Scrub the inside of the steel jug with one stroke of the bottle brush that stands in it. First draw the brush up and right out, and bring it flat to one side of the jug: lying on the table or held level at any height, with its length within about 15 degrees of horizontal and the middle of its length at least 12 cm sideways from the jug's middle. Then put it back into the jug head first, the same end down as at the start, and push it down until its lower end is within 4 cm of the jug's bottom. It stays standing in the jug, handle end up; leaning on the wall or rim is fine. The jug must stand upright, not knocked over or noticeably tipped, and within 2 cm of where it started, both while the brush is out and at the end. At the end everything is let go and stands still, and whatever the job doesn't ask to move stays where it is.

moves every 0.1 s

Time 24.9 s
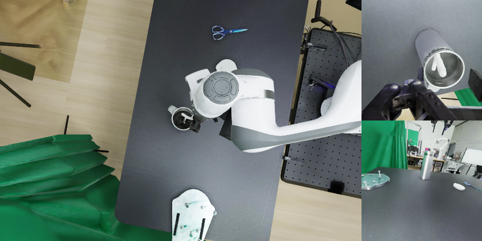C587 R514730265495600492458490410058e637643275

R496501499
hold
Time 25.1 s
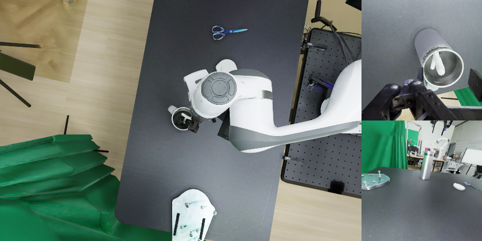C587 R513730265495600492458490410058e636643275

hold
hold
R496511501500500500495
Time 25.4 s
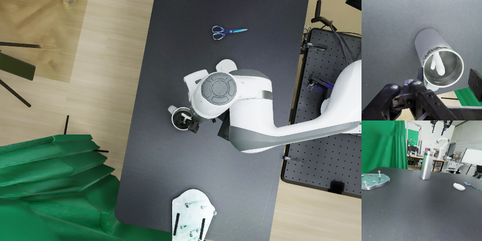C587 R513730265495600492458490410058e635643275

R492523502500500500495
R491535502500500501481
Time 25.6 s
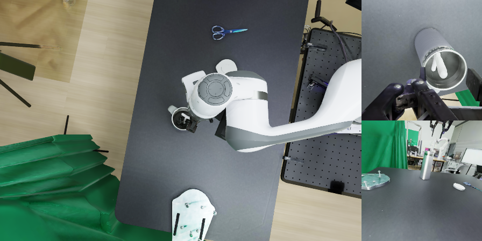C587 R512736265495600492458490410052e633644275

R494537500500500501485
R498528499500500501488
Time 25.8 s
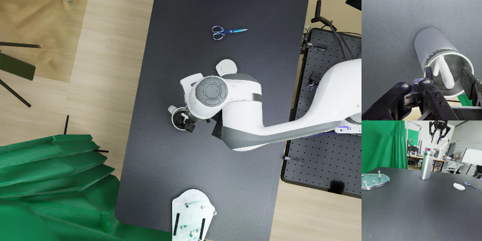C587 R511744265495600492458490410039e631646276

R498517499
R498509500
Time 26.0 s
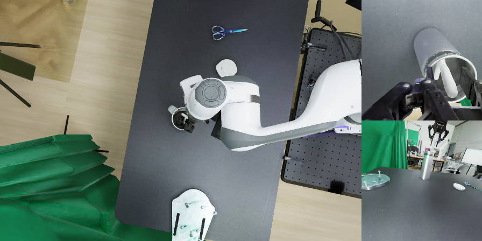C587 R510747265494599492458490410038e630646276

R500504500500500500462
R500502500500500500462
